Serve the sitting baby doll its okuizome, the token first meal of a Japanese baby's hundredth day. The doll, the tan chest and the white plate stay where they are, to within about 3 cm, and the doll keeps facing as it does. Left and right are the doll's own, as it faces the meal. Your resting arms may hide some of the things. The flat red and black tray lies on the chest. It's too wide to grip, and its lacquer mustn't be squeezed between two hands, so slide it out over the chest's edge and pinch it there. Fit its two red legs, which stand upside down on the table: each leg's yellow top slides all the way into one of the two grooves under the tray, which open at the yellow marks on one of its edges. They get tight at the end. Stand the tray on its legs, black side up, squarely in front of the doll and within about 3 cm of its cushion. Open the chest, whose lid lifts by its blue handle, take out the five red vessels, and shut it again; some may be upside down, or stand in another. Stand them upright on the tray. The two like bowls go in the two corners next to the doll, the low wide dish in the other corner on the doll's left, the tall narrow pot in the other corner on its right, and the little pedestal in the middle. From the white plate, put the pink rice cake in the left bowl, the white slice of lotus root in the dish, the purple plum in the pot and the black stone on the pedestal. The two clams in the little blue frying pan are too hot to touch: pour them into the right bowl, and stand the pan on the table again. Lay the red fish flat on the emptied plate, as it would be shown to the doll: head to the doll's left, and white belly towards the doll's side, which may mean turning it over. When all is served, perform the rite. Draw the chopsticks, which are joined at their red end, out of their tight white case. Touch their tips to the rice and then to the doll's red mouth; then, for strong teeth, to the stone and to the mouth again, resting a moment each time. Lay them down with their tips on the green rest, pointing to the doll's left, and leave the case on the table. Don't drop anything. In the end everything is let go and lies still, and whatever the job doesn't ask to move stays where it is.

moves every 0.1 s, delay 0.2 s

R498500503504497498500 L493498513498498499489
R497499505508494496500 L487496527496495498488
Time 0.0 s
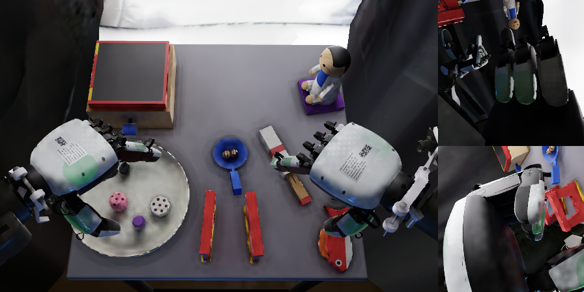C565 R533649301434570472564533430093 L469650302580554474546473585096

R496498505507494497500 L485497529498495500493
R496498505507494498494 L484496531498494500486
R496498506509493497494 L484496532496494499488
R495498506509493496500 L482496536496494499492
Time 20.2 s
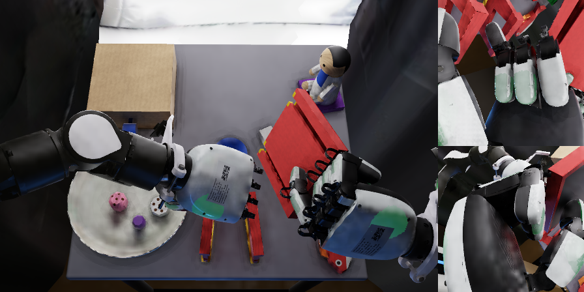C565 R530633302445578530584551521016 L498657299495591458599501490039

L500505499499499499464
L500502499499500499464
L500501500500500500479
L500500500500500500491
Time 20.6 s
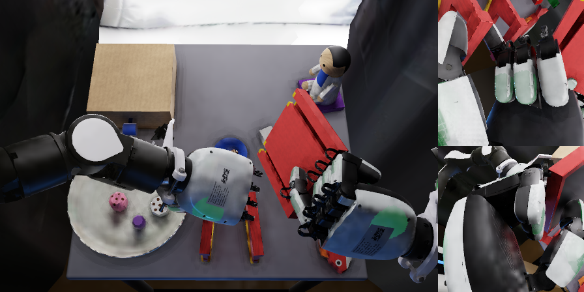C565 R530633302445578530584551521016 L498659299496591458600500490019

L500500500500500500491
L500500499500500500491
L500489500499499499491
L500478501499499497491
L501473511499496490491
L499474521497492485491
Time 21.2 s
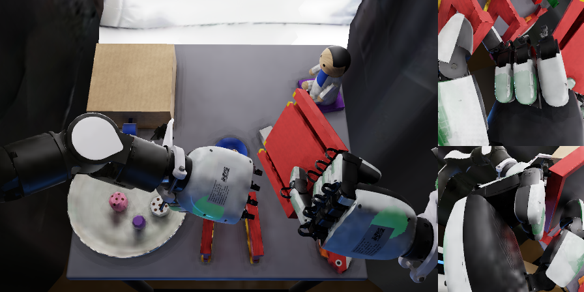C565 R530633302445578531584551521016 L498658299496590457600500491014

L496480530494490484491
L495483536494489483491
L497486538495489483491
L498488536495490484491
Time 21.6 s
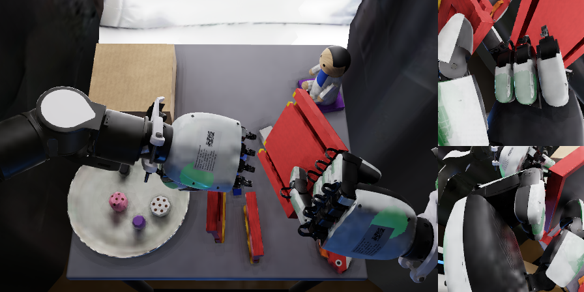C565 R530633302445578531584551521016 L499648307518587454598479499014

L499493523496494490491
L500494523497494489491
L502492529497493485491
L502494522497495490491
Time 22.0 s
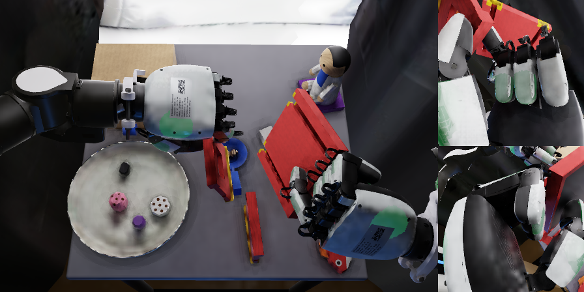C565 R530633302445578531584551521016 L498643320540579453591461513014

L500495525497494490491
L503492530497493485491
L503495521498495489491
L503497522498494489491
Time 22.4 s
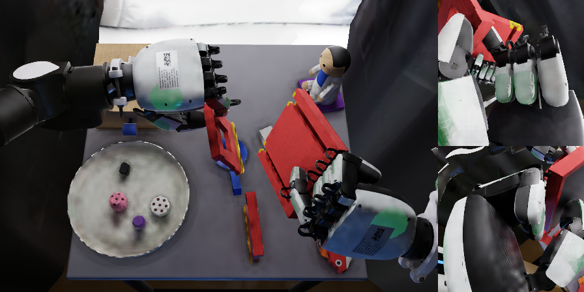C565 R530633302445578531584551521016 L499640329556569454582447522014

L506494526497493485491
L508494531497492482491
L509496528498493484491
L509498517498496489491
